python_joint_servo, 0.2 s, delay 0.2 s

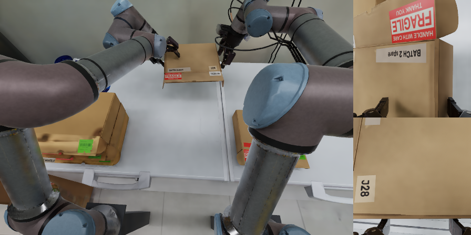R joints 85 -54 65 -98 -75 81, 735 -164 185, -2 26 -97, 100 8 0, 88. L joints 73 -57 78 -125 -123 -26, 714 75 199, 5 -58 -82, -7 81 -58, 88. Camera 75 2 750, 50 5 -87, 6 -100 -2
right.servo_j([1.488, -0.948, 1.135, -1.710, -1.305, 1.416])
right.gripper.move(0.088)
left.servo_j([1.268, -0.999, 1.361, -2.182, -2.140, -0.446])
left.gripper.move(0.088)

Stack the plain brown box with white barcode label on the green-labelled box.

right.servo_j([1.289, -1.058, 1.289, -1.708, -1.318, 1.232])
left.servo_j([1.072, -0.986, 1.361, -2.304, -2.097, -0.643])
